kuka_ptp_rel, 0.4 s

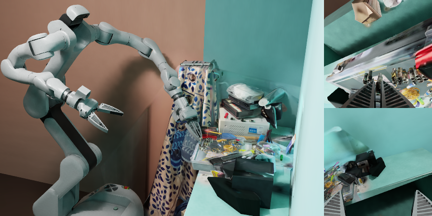R joints -123 15 13 -167 19 -30 11, 344 -265 301, 92 1 -38, -10 -96 -28, 119. L joints -13 53 94 -94 94 -19 -15, 649 111 107, 60 -37 -71, 47 88 -6, 9. Camera 1074 -1599 916, -33 88 -34, 94 35 0

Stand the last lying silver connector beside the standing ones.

L: PTP_REL {A1 0.50, A2 -0.02, A3 1.07, A4 -0.03, A5 3.10, A6 1.05, A7 -0.06}
L: GRIP(5.6)
